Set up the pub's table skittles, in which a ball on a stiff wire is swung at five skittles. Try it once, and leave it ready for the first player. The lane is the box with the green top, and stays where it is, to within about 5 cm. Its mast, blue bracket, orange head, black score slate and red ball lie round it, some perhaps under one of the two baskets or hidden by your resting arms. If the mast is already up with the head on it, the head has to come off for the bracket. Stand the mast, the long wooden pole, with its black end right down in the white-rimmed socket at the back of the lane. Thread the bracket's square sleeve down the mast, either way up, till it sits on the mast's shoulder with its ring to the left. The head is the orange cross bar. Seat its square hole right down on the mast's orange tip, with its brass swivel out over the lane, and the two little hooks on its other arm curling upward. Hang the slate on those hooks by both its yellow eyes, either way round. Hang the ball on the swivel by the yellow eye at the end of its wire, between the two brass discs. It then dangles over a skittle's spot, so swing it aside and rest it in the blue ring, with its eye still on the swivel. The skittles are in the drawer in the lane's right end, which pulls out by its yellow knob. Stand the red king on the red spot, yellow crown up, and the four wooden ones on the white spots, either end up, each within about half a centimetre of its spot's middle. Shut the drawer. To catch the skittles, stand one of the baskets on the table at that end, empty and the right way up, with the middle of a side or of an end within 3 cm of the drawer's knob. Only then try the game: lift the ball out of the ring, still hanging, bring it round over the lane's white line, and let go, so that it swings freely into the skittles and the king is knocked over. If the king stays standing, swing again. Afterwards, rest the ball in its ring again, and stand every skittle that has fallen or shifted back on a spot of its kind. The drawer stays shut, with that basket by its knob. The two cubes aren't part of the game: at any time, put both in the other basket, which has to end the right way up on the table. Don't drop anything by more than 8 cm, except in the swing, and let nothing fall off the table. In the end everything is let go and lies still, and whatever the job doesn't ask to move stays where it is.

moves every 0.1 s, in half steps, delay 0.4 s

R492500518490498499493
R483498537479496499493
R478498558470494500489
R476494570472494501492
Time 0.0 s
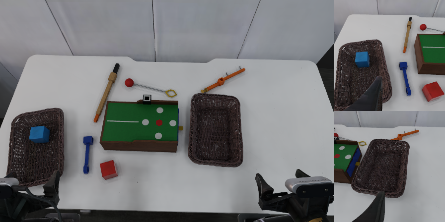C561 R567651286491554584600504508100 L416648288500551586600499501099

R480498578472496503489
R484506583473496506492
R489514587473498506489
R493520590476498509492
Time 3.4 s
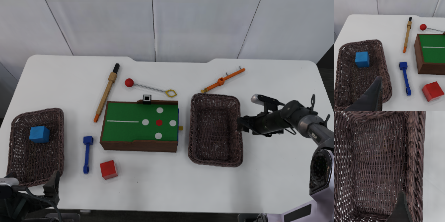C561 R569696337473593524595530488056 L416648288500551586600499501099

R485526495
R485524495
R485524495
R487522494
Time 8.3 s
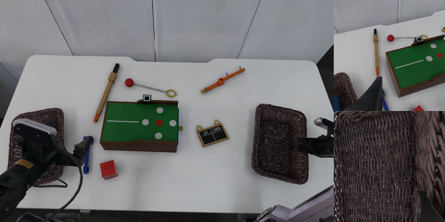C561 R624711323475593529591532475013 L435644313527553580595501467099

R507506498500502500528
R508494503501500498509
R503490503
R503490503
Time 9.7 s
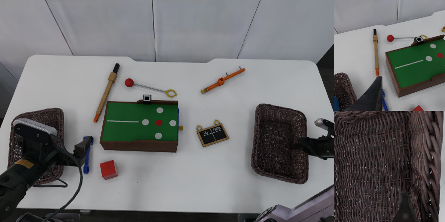C561 R625713323476593529591532474049 L435644313527553580594501467099

R511454487 L516488539496504501494
R496426486497496490500 L527486568494506500489
R479410488493488483500 L535488590493506502492
R445406500490478467500 L534500606491504501487
R413410508487470458500 L530510616491504501491
R399414512495470452500 L524524622491502501487
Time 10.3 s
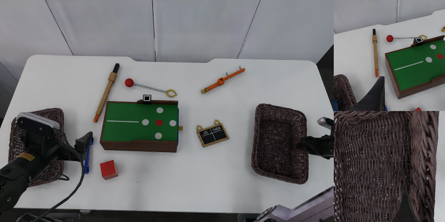C561 R626706322477593529592531474049 L437643319529555578594500466090

R401416513505472449500 L521536625491502501491
R401420517517476455500 L513548623491498501488
R396422522523478463500 L507556623493498502491
R389428521527478475500 L501568616493496502488
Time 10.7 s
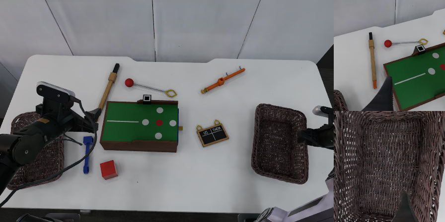C561 R614688324494597522599509489049 L443645338530562573593498464073

R382432517532480486500 L496576613493496502492
R379436508536478493500 L490584604493494502489
R375438500539478498500 L484590598492494504493
R379440489539476505500 L479598588492494504500
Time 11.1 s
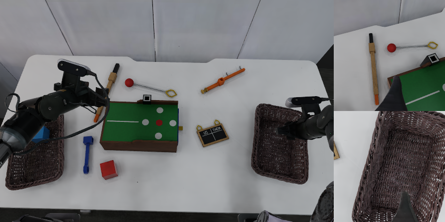C561 R596674326512594532599486504049 L444655359528566569594497465057

R382440481541476510500 L476602583492492504500
R386442470541474516500 L474606571492492504500
R390442463539474522500 L472606564494492504500
R398448457535474527500 L471600554494494506500
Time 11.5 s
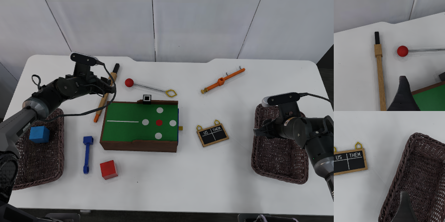C561 R578664327510586550597481513049 L443669375525570567595497468047

R406450453535472529500 L472594545494494506500
R422462455528474529500 L476578534494494504500
R434468457523476527500 L479566525495494503500
R450478466518480523500 L483550518
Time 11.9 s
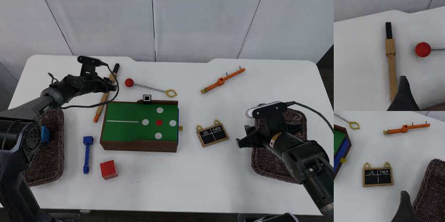C561 R557652320492571570596487525049 L437691388519574564596498473047

R461482472513484519500 L487538513497498501500
R474490485508490513500 L493520508
R483496494504494506500 L499506504
R489500501 L502496501
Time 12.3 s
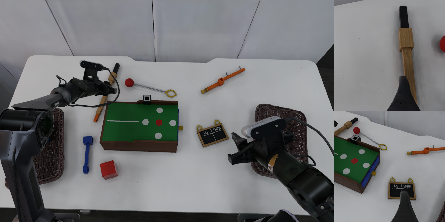C561 R547645312472557577593497536049 L433705392515577562597500476047

R493502502 L503494499
R493504502 L503494499
R493504502 L503494499
R494504500 L503494499
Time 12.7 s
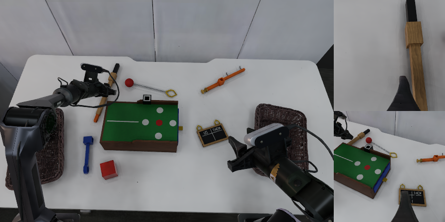C561 R544643310467553578592500539049 L432708393515578561597500477047

R496502501 L503494499
L503494499
L503494499
L503496499
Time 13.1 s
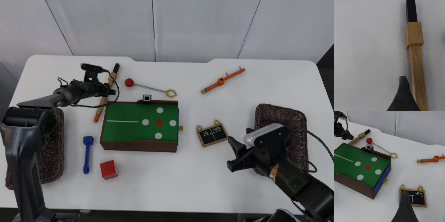C561 R544644310467553578592500539049 L432708393515578561597500477047

L503496499
hold
hold
hold
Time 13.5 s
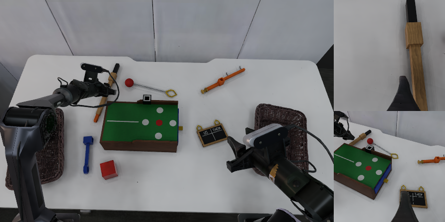C561 R544644310466553578592500540049 L432708393515577562597500477047

hold
hold
L505516510
L512528521
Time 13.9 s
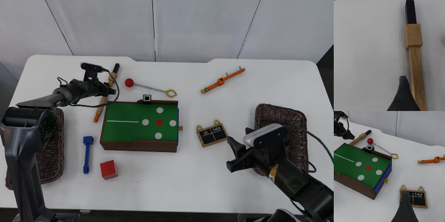C561 R544644310466553578592500540049 L432707394515577562597500476047

L514540532
L512544532
L514542528
L511528518
L511524517
L511524517
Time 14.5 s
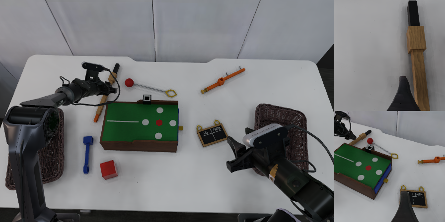C561 R544644310466553578592500540049 L433711397515577562597500477047

L511524517
L511524512
L509522510
L511522510
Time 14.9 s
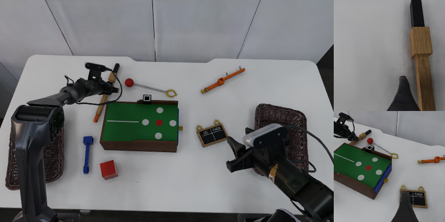C561 R544644310466553578592500540049 L433715401514577562597500478047

L511522512
L511518510
L509514505
L508510503
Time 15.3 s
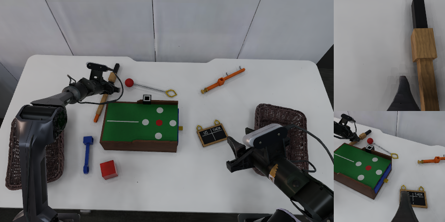C561 R544644310466553578592500540049 L434717402514577562597500478047

L508510503
L508510503
L508510501500502500460
L506508500500502500460
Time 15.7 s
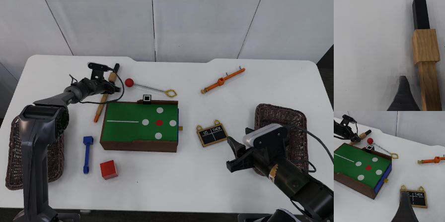C561 R544644310466553578592500540049 L434718403514577562597500477047

L504504501502500501468
L501502503502500501485
L499502502500500500485
L499502502500498500485
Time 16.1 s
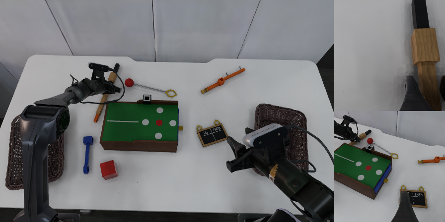C561 R544644310466553578592500540049 L435719403515578561597500477016

hold
hold
hold
hold
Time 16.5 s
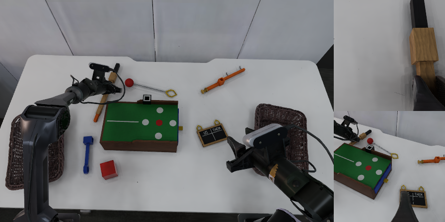C561 R544644310466553578592500540049 L435719404515577561597500477016

R486502510495494496500 L501474498502502501490
R473504518489490490500 L503448497
R452502535486482487500 L524434491504522514490
R442498546484476486500 L547422486506540525490
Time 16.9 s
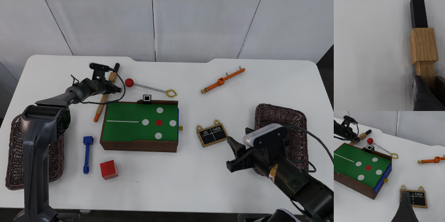C561 R544644310466553578592500540049 L435719404515577562597500477016

R435502560486474487500 L566424480509556537490
R433506568484472490500 L572434474509562541490
R433510579487472494500 L570442469508564545490
R437512586491474497500 L564444467510564546490
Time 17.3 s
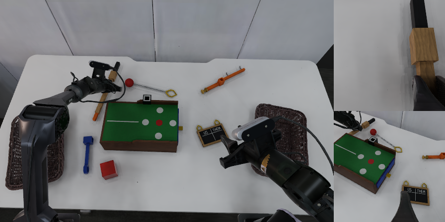C561 R538647314465563569588496547049 L438713403515578561595506469016

R443516595493476502500 L558442465512564546490
R451516602496478505500 L556440466514564547490
R459522609500480506500 L552440465513564549490
R466526613504482508500 L548440464513562549490
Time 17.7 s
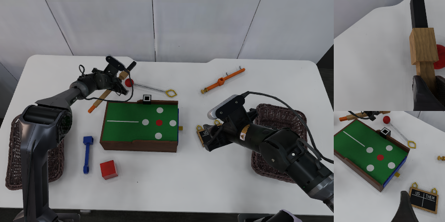C561 R527652326461574555579497561049 L450705399519579558574527439016

R476530614508484509500 L542440464515562549490
R484532615509488510500 L539440465515560549490
R494532610509490510500 L536438464517560550490
R501532604512494508500 L534438463517558550490
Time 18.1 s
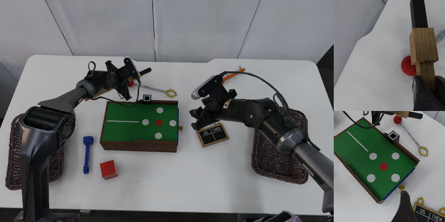C561 R519659343453575546571501570049 L459698394520580557538547420016

R507528591512496508500 L529436463518558553490
R510526584512498508500 L525434464520558553490
R512520572511500506500 L520432465519556555490
R512516563511500506500 L518432466521554556490
